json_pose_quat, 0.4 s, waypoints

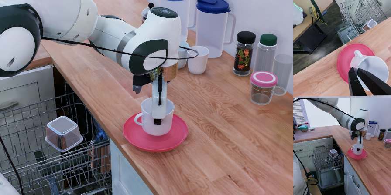R 526 3 89, 4 8 -100, 76 64 8, 6. Camera -201 -610 798, 62 56 -55, 67 -74 0
{"arm": {"position": [0.526, 0.003, 0.089], "rotation": [0.001, -0.422, -0.906, -0.044], "gripper": 0.006}}

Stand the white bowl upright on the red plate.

{"arm": {"position": [0.520, 0.003, 0.096], "rotation": [-0.015, -0.414, -0.910, -0.031], "gripper": 0.001}}
